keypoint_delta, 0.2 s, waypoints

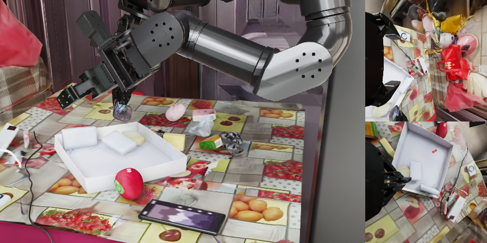R -170 396 1219, -22 95 -21, -70 0 72, 6. L -242 313 983, -75 58 33, 41 1 91, 107. Camera 510, 0 35 94, 100 -1 0

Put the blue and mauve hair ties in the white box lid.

R484523497494500506503500499
